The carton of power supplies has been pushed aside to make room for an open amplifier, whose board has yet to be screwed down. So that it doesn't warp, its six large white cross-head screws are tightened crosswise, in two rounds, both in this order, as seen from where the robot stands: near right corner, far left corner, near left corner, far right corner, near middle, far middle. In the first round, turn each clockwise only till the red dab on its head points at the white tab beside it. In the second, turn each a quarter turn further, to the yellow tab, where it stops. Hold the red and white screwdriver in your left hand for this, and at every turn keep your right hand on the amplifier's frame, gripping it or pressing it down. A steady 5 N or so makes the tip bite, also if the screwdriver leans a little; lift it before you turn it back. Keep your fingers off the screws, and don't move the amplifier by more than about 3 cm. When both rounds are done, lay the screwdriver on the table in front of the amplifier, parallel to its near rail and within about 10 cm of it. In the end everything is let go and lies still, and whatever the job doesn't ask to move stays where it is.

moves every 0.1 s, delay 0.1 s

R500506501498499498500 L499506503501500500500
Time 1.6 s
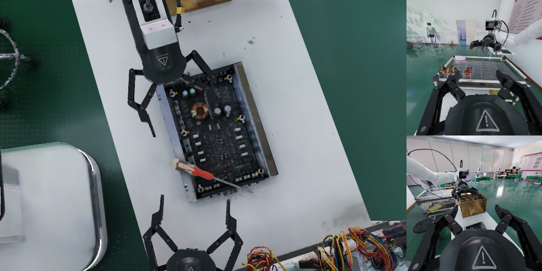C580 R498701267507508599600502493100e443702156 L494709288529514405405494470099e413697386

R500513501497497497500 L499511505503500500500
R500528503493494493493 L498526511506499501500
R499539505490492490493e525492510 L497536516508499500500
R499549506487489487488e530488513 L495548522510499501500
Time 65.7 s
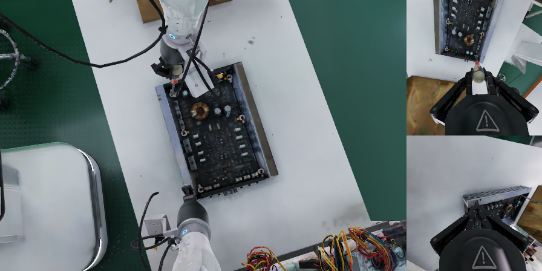C580 R493828272495591541474459588000e470708191 L484791341491600496412490453028e455666371

R498503498 L498503501497541500490
R498503498 L497503500496543499490
R498503498 L497503500496544499490
R498503498 L497503500496543499490
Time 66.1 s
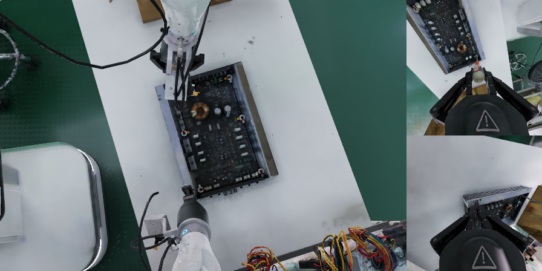C580 R493828272495591541474459588000e470708191 L485791341491599497401491514028e456667371

R498503498 L497503500496543499490
R498503498 L497503500496544499490
R498503498 L496503500496542499490
R498503498 L496503500496540500490
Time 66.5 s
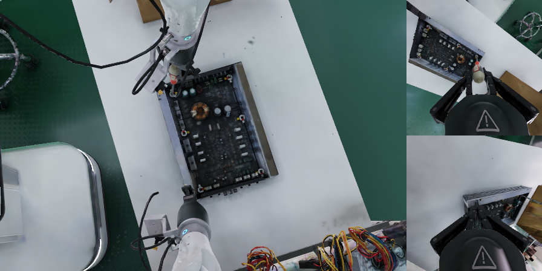C580 R493828272495591541474459588000e470708191 L485791340491600497431496572028e456667371

R498503498 L496503500498529500490
R498503498 L496503500499518500490
R498503498 L498501500499509500490
R498503498 L501499501
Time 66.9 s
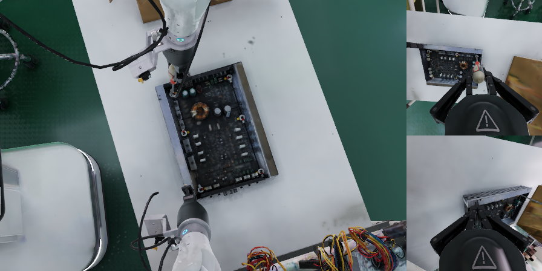C580 R493828272495591541474459588000e470708191 L485791340491600497462499592028e456667371

R498503498 L502489500500495500490
R498503498 L502479499501491500490
R498503498 L509474492500480498490
R498503498 L513475488500470497490
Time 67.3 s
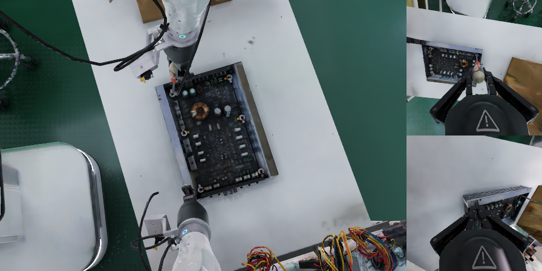C580 R493828272495591541474459588000e470708191 L486786340491600496452499588028e456665371

R498503498 L523483477498462496490
R498503498 L531490468498457496490
R498503498 L536495461496455497490
R498503498 L538497460495455497490
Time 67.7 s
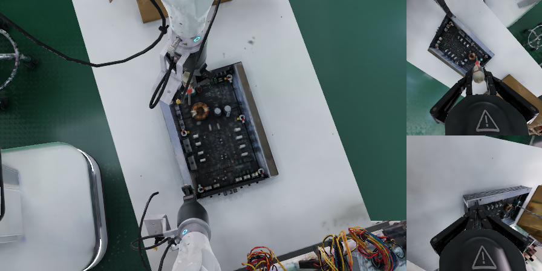C580 R493828272495591541474459588000e470708191 L497780328501600491407504537028e458661368

R499502499 L537500462494454498490
R499501499 L536502461493455499490
R500501499 L537505461492455499490
R500500500 L537507460491456499490
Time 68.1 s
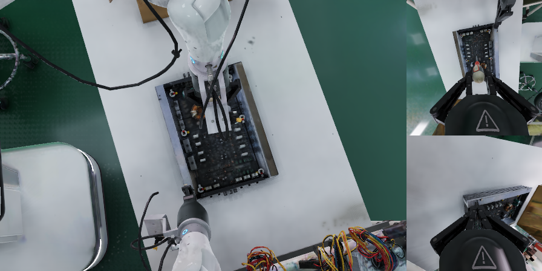C580 R493828272495591541475459588000e470708191 L513780313511598485406506467028e463663361

L535508461490457500490
L534508463489458501490
L526506473492470501490
L517505481495481501490
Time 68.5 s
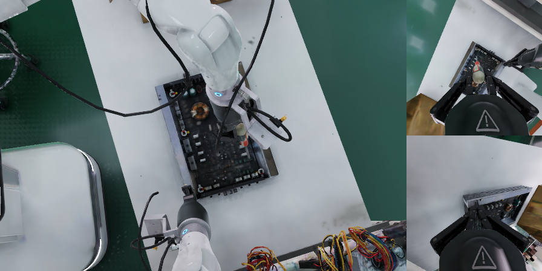C580 R493828272495591541475459588000e470708191 L524783300519596481436498424028e467666355

L508503491497491500490e502510494
L502501496e500508500
hold
hold
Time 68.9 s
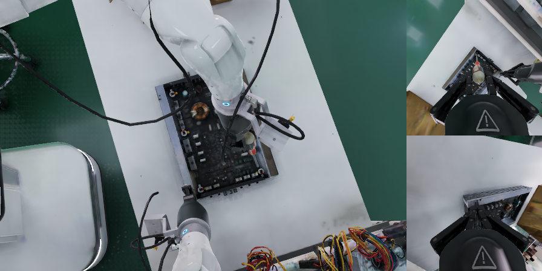C580 R493828272495591541475459588000e470708191 L528784296522595480445495416028e468669352

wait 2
L501505499
R500501499 L503508498
L505513496
L506516495
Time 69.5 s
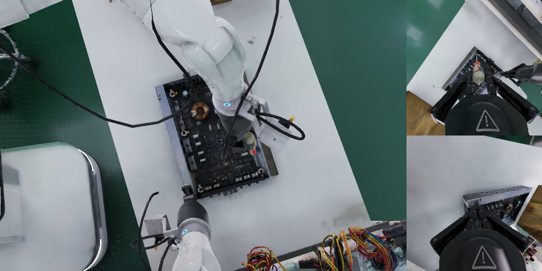C580 R493828272495591541475459588000e470708191 L528786296522596480446495416028e468670351

R499501499 L505515495
R499502499 L504512496
R499502499 L503507497
R499502499 L502504498
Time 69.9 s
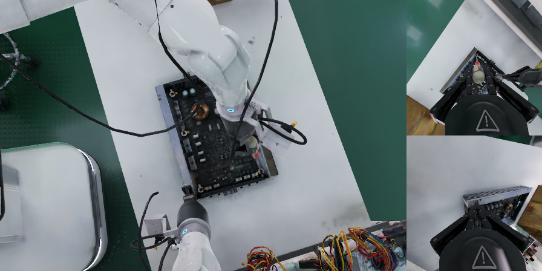C580 R493828272495591541475459588000e470708191 L530791295522596480446495416028e469673348

R499502498 L502502498
R499503498 L501502498
R498503498 L500502498
R498503498 L500502499
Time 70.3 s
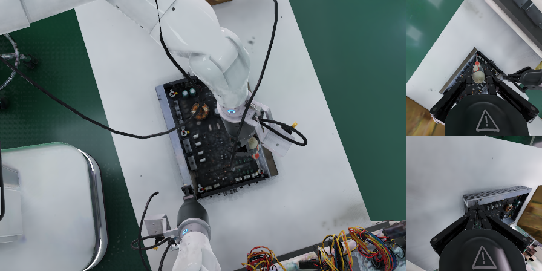C580 R493828272495591541474459588000e470708191 L530792295522596480446495416028e469674348

R498503498 L501503499
R498503498 L501504499
R498503498 L499505499
R498503498 L497506499
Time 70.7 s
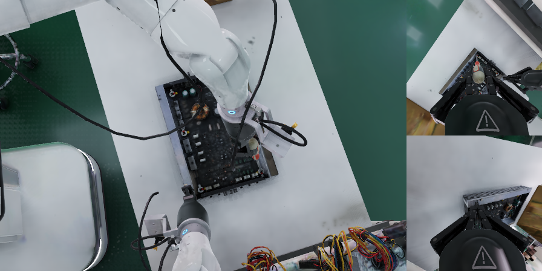C580 R493828272495591541474459588000e470708191 L531793295522595480446495416028e469675347

R498503498 L497505499502507499490
R498503498 L497505500504514498490
R498503498 L498505500506526495490
R498503498 L498505500509536493490e499507499
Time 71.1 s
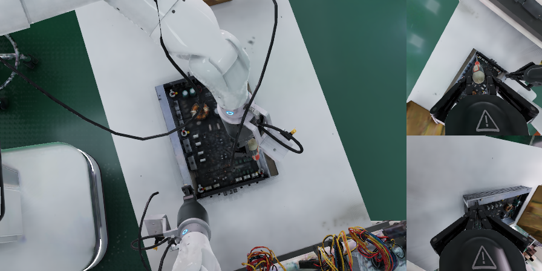C580 R493828272495591541474459588000e470708191 L531793294522595480433500426028e469675347

R498503498 L497505500510541492490
R498503498 L497505501510543492490
R498503498 L497505501510543492490
R498503498 L497505500510543492490
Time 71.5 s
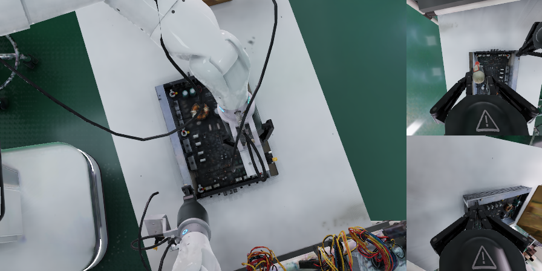C580 R493828272495591541474459588000e470708191 L531793294522595479404518480028e469676347

R498503498 L497505500511544492490
R498503498 L497505500511543491490
R498503498 L497505500510541492490
R498503498 L497505501510540492490
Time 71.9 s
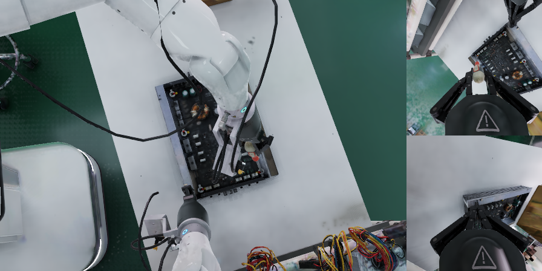C580 R493828272495591541474459588000e470708191 L531793293522595480415529545028e469676347

R498503498 L497505501507529495490
R498503498 L497505501505519497490
R498503498 L498502501502508499490
R498503498 L499499500e500504499
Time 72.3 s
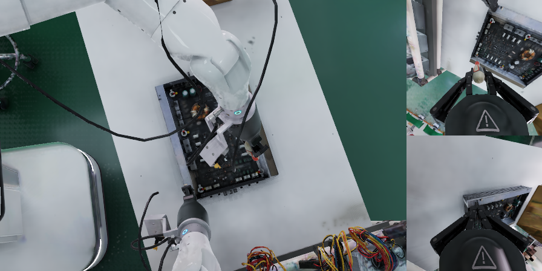C580 R493828272495591541474459588000e470708191 L531793294522595480440530574028e469675347

R498503498 L497490502500498502490
R498503498 L495482504500494503490
R498503498 L490475506499484506490
R498503498 L484472508498476508490
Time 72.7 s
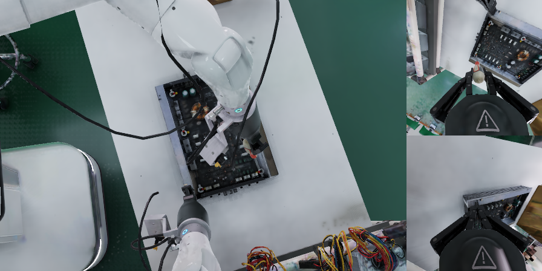C580 R493828272495591541474459588000e470708191 L529788295520596481434527570028e469673347

R498503498 L474478512498467511490
R498503498 L466485516499461513490
R499502498 L460492518500458514490
R499501499 L460494518501456513490
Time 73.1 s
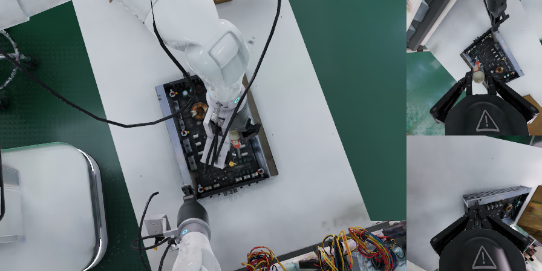C580 R493828272495591541474459588000e470708191 L518781300512598487404515525028e470666349

R500501499 L459498519503456512490
R500500500 L459500518504456511490
L460503517505458510490
L462504517506459509490
